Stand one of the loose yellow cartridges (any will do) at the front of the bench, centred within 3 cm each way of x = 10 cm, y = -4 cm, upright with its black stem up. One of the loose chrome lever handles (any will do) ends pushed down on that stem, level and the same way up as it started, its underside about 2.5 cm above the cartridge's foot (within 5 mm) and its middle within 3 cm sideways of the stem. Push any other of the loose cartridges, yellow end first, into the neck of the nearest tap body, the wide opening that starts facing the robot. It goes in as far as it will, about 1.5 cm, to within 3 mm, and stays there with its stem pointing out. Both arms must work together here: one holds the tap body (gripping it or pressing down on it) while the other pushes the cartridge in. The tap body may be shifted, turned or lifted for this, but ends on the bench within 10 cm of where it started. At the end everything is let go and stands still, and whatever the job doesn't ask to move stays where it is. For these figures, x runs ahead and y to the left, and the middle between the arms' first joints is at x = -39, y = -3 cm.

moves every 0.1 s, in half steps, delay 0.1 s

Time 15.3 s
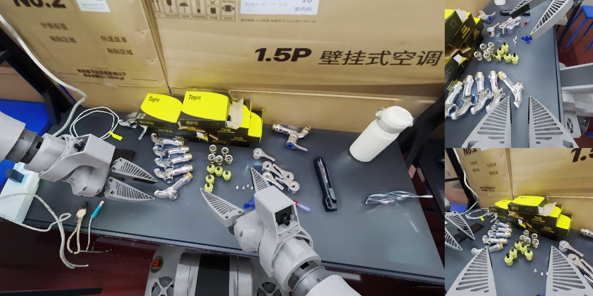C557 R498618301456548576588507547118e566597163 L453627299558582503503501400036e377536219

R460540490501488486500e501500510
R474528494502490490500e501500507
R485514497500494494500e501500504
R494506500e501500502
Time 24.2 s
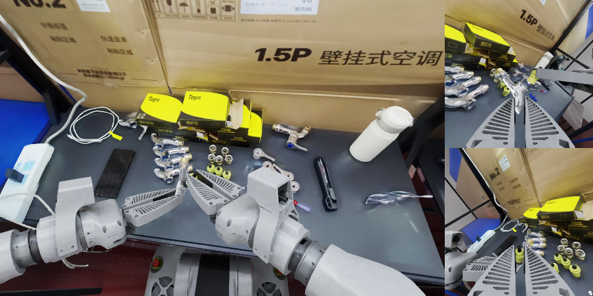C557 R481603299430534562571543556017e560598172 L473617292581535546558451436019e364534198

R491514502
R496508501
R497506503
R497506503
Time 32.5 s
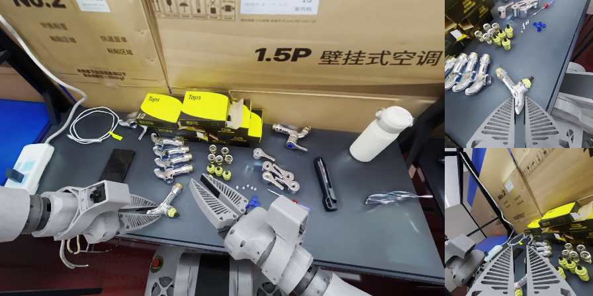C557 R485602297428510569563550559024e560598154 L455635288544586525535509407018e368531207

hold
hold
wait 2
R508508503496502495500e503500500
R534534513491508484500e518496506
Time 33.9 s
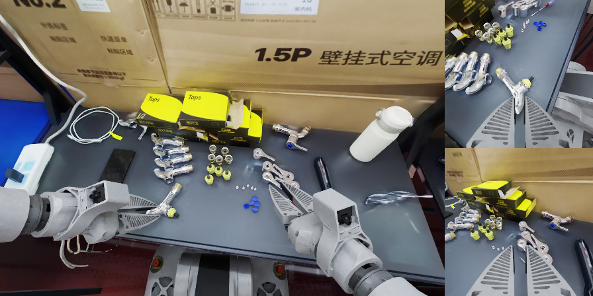C557 R535623301474558577595502530024e577593160 L454636288544586525535510407018e368531207

R508496503
R503498503
R503498503
R503498503
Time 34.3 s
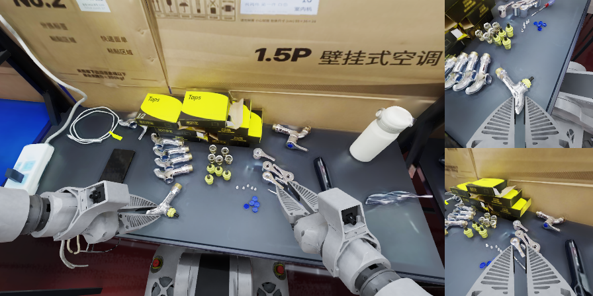C557 R536623302475558578595501531024e578592160 L454636288544586525535510407018e368531207

hold
hold
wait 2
L500498500500500500516
L500496500500500500516
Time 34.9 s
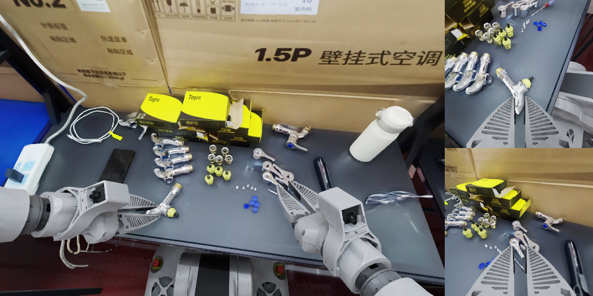C557 R536623302475557578595500530024e578592160 L454636288544586525535510407019e368530207

L497476497498500501514
L492456494
L500448497500496494500
L507448502502494490500
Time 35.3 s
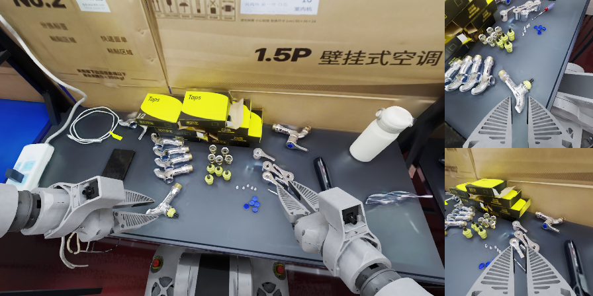C557 R536623302475557578595500530024e578592160 L454628288544586526536510407032e367529206

L530472517506490482500
L550492528508486475500
L560508530509482471500e500546487
L563510533509482471500e502556487
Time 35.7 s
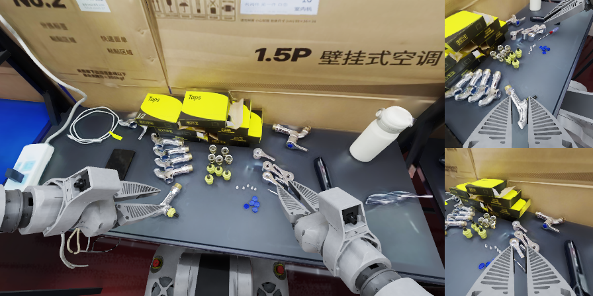C557 R536623302475557578595500530024e578592160 L462622296554575538547511412032e366530203

L564528516505484469500
L558520519505486472500
L541510515504490480500
L534506513503492485500
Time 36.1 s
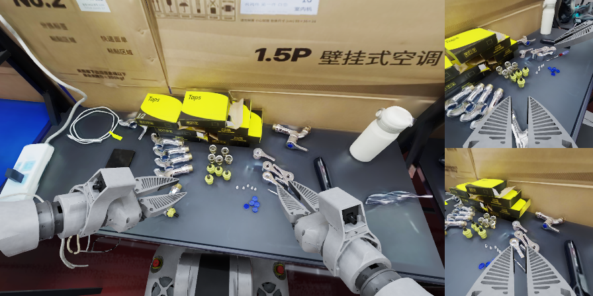C557 R536623302475557578595500530024e578592160 L473625300562563547556506418032e367539202

L533506514503492485500
L529506512504492486500e509540495
L525506508502494487500e508536494
L520512502501496492500
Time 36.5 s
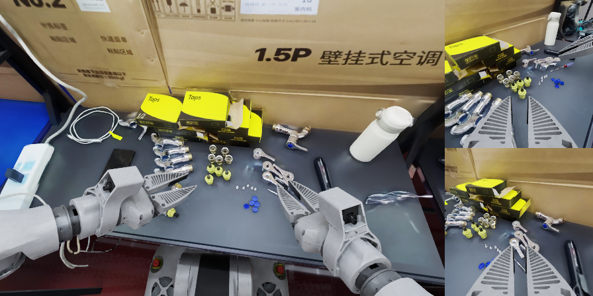C557 R536623302475557578595500530024e578592160 L478625304565555552561503421032e368545201

L513508502500496494500
L511506504
L511506504499498496500
L511504504500498494500
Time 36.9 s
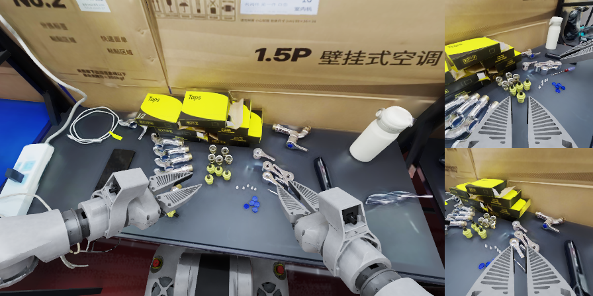C557 R536623302475557578595500530024e578592160 L480625305566553554563502422032e369548201

L510504502500498494500
L510508502500498494500
L507508502
L504506499
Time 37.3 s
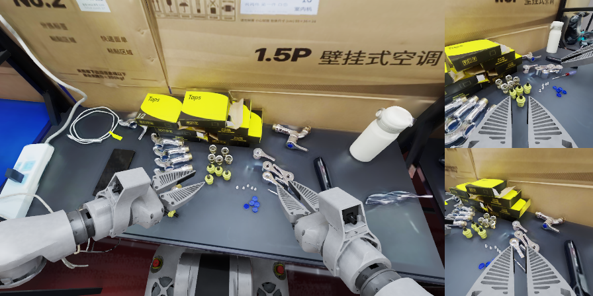C557 R536623302475557578595500530024e578592160 L482625306567550556564501423032e370550201

L503504497
L500504497
L502504496
L502504496
L500504497
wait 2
R500512503 L503504500
R501524504500498500500 L504506502
R500526503 L503506503
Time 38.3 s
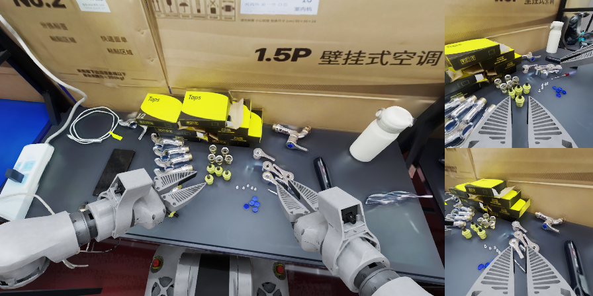C557 R536624303474557578595500531024e578592160 L483626306567550555564500423032e371551201

R501528502499496498500 L502508506
R500528503 L504512507
R503526503 L506510508
R501516502 L507504505
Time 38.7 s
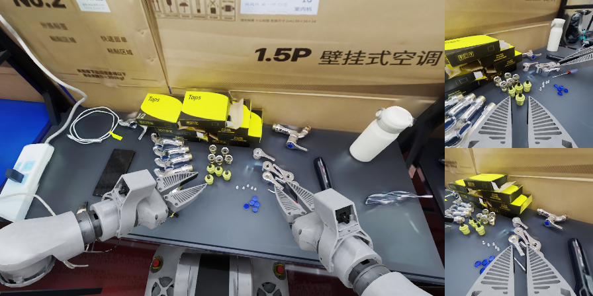C557 R536629304474557578595500532024e579591160 L483629306566550555564500423032e372552202

R500514503 L508504506
R498514504 L509508508
R498514504 L511508509
R494506502 L509506508
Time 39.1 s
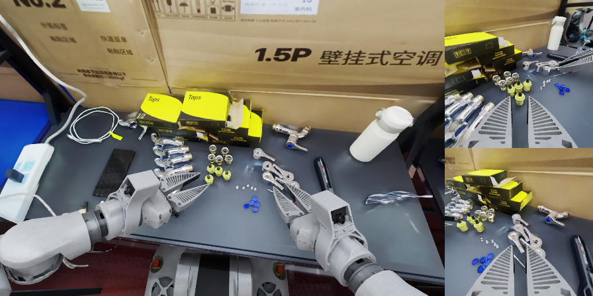C557 R536632304474558577595500532024e579591159 L485631307566550555564500423032e373554203

R490500501 L508506509
R489498499 L506506508
R489496499 L506504508
R493498498 L507500505
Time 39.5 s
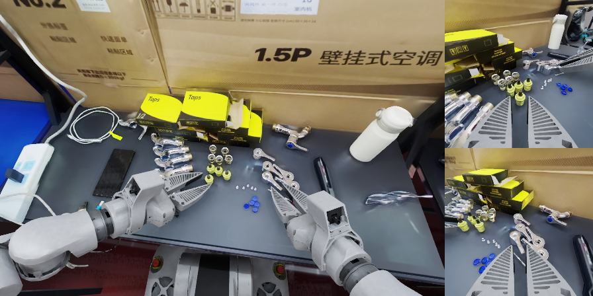C557 R534632304473557577595500532024e578592159 L486633308566550555564500423032e374556204

R493500498 L507500505
R492500497 L505502506
R492500497 L504504507
R493500498 L504502505
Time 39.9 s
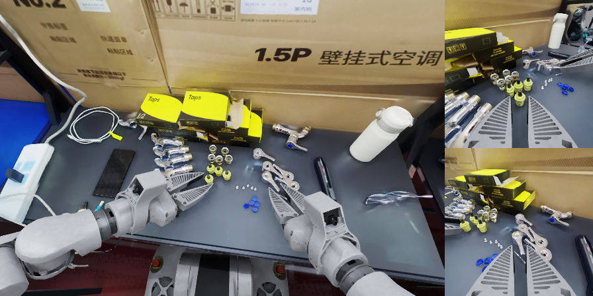C557 R533632303473557577595500532024e578592159 L487634309566550555564500423032e375557205

R495500497 L504500505
R495500497 L504500505
R495500497 L504500505
R495502497 L504498505
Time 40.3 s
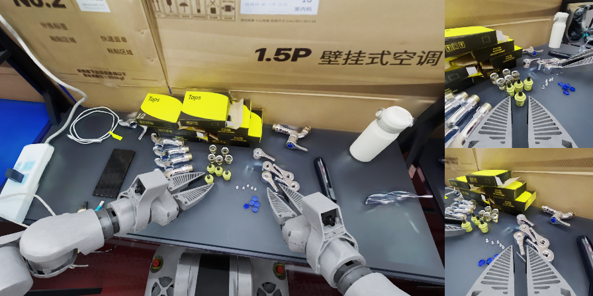C557 R532632303473557578595500532024e577592159 L487635309566550555564500423032e376558205

R497502500 L503498503
R498502501 L503498503
R500500506
R501502504 L503498503
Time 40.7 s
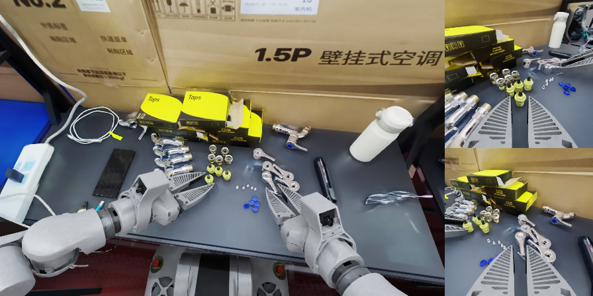C557 R531632303473557578595500533024e577593159 L487636310567550555564500423032e376558205

R502502506 L503498503
R501502504 L503500503
R500502506
R500502506 L501502502
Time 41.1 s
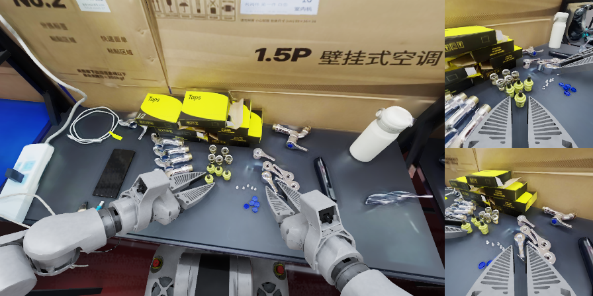C557 R531632305473557578595500532024e577593160 L488636310567550555564500423032e377558206

R501502504
hold
hold
hold
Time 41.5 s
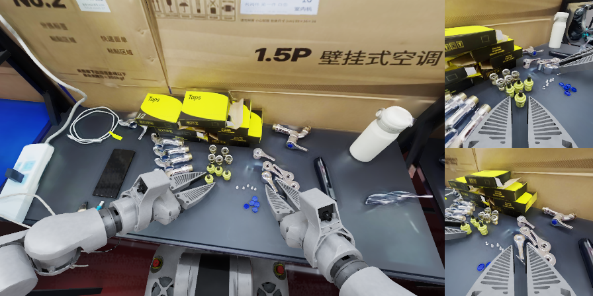C557 R531632305473557578595500532024e577593161 L488636310567550555564500423032e377558206

hold
hold
R500502500498498501476 L500500500500498500468
R500500500498498501476 L500500500500498500468
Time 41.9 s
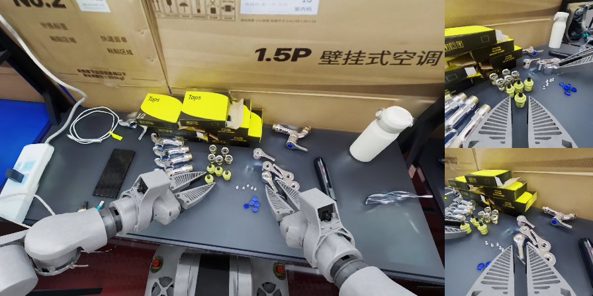C557 R531632305473558577594500533009e577593161 L488636310567550556564500423018e377558206

R502498499500500500491 L502500499500500500483
R502498499500500500492 L502500499500500500483
R500498500500500500492 L502500499500500500483
R500496500
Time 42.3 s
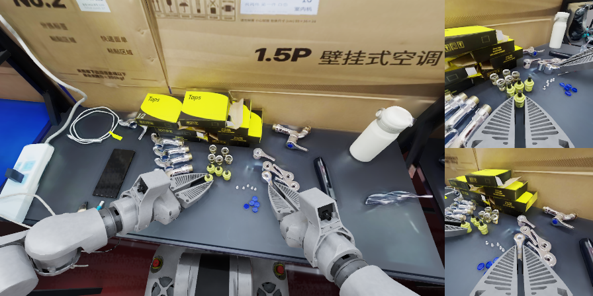C557 R531632305473558577594500533009e577593162 L488636310566550556564500423017e377558206

R499494498 L500498500
R497468500 L500484500
R494444500 L499470498
R482434489 L503460485
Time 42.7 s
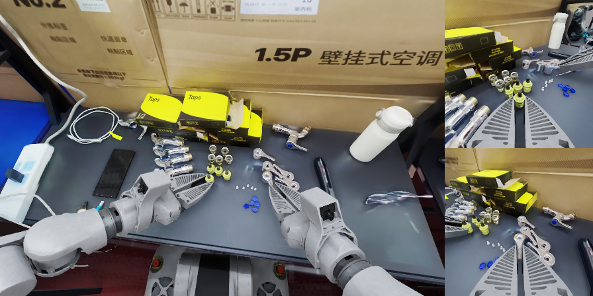C557 R531627304473558577594500533009e576593163 L488633309567550555564500423017e376557205

R472436477 L507458468
R471450472 L509466461
R475458477e500500503 L507476462
R484476487e507496502 L502488477
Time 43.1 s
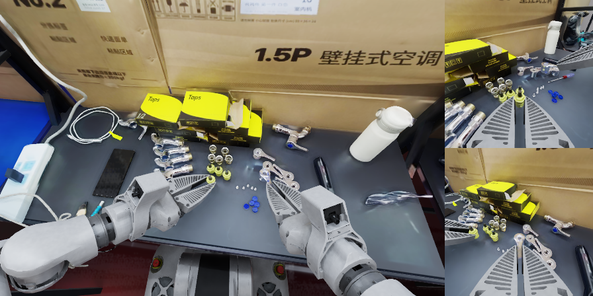C557 R526618299473558577594501533009e574594165 L490625303567549556564500423017e373554203

R499490498 L498498491
L496502501
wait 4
L501508483
L505514466500502500490
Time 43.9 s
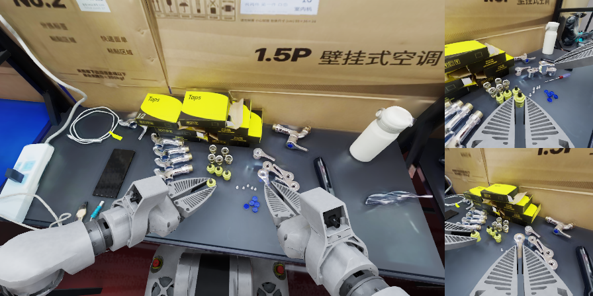C557 R526616299473558577594500533009e575593165 L490626301566550556564501423017e372553202

L513518444500506500490
L513522441500506500490
L511520446
L509516455502504499490
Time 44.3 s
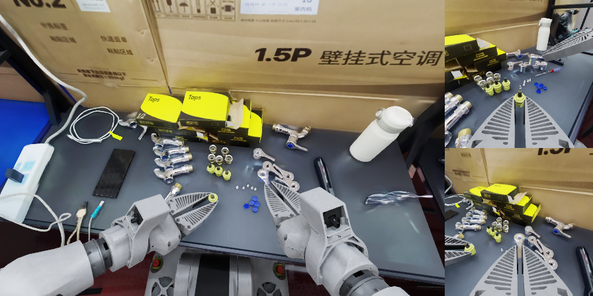C557 R526616299473558577594500533009e575593165 L492630291568550554562500422017e370553199

L507510471
L506512479
L507514481
L507514481
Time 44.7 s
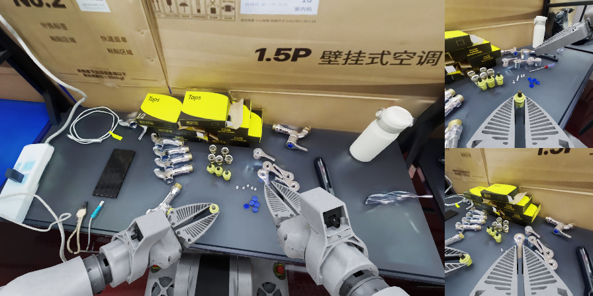C557 R526616299473558577594500533009e575593165 L492633287568550553561500421017e370554197

L505510485500502500490
L505506488
L507506489
L507504489
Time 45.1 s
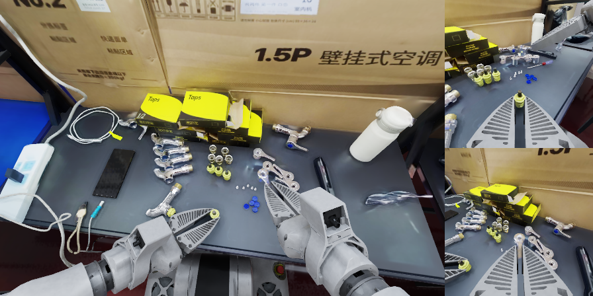C557 R526616299473558577594500533009e575593165 L493635285568550553561500421017e370555196

L506504495
L504506499
L504508499
L503506497
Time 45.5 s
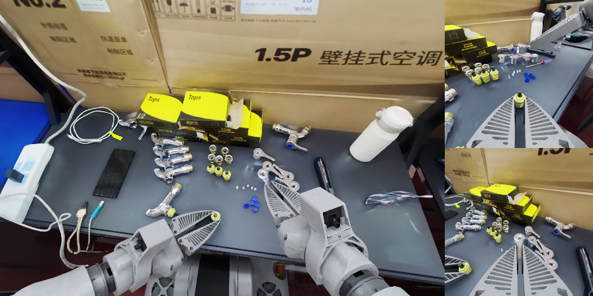C557 R526616299473558577594500533009e575593165 L493636284569550553561501421017e370555196

L503502497
hold
hold
hold
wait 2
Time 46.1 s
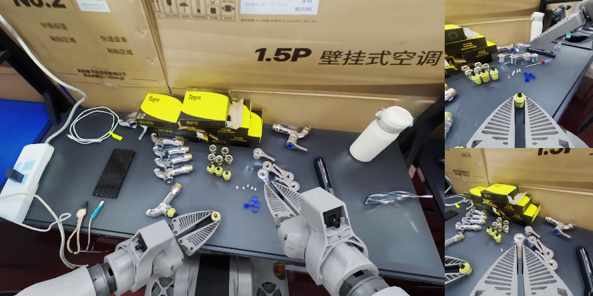C557 R526616299473558577594500533009e575593164 L493636284569550553561501420017e370556196

R498502501501500502492e505498496
R496506501502498506492e511496485
R494516500504496507492e518492472
R493522498506494508492e526488459
R486524493509490508492e531482450
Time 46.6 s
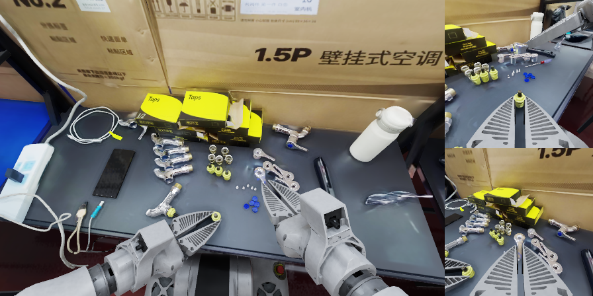C557 R523616300468553578593503536009e578592160 L493636284569550553561501420017e370556196

R480524483511486509492e537476445
R474524470512480508492e539470441
R468524456514476504492e537468442
R461524442514472501492e535466446
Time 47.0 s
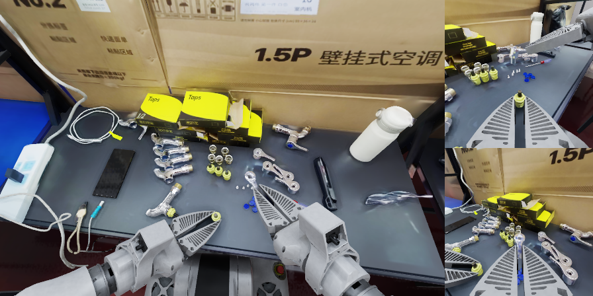C557 R517618296454543578587504549009e585587150 L493636284569550553560501420017e370556196

R457522434513470502492e533466453
R460522432511472501492e528468463
R469520439507478499492e522474471
R482516457503486497492e514484483
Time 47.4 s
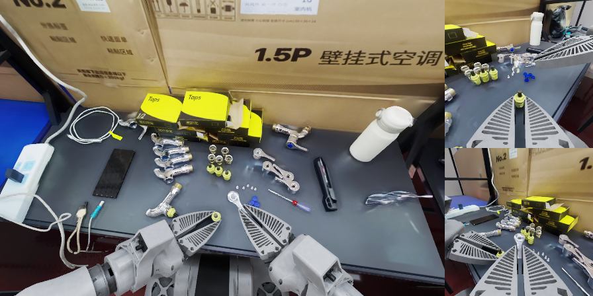C557 R508621283439535571576500565009e590582143 L493636284569550553560501420017e370556196

R496510480e506492492
R501506492
R502504499
hold
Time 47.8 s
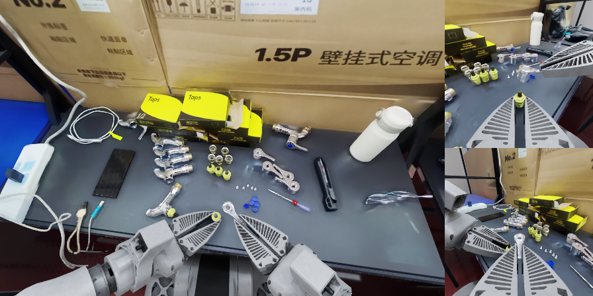C557 R507622281438536569574500567009e591580141 L493636284569550553560501420017e370556196

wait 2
R496504495504500505492
R488506492506500508492
R485510489505500509492
R487508490508500509492
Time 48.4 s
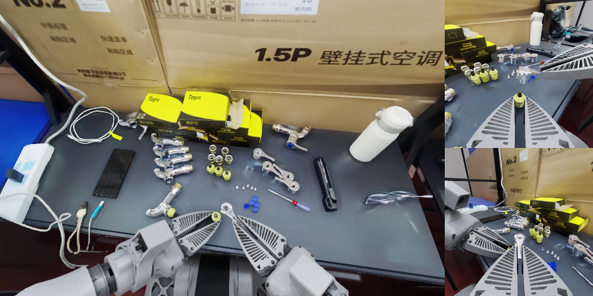C557 R505622280436531570574500567009e589581140 L493636284569550553560501420017e370556196

R487508490508500509492
R487508490506500508492
R487506490506502508492
R485508489508502509492
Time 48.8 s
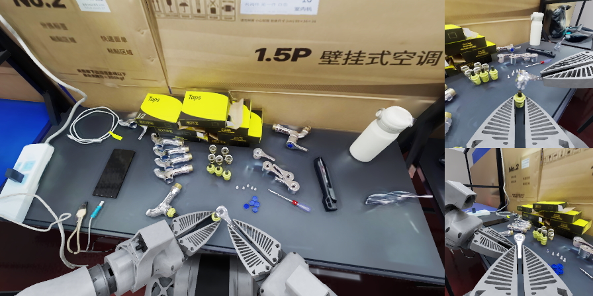C557 R502623278435523572574500567009e585584137 L493636284569550553560501420017e370556196

R487508490508500509492
R495512497504500505492
R500514500
R500506503
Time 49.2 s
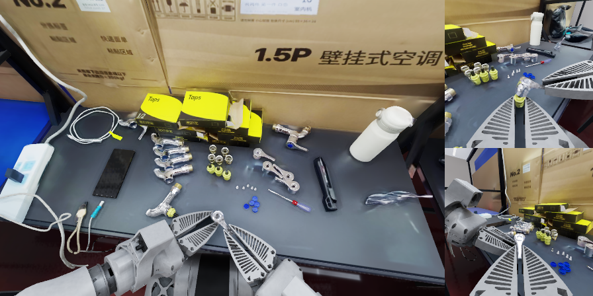C557 R501626277434519573574500567009e582585135 L493636284569550553560501420017e370556196

R500506503
R500508503
R498508501
R497504503
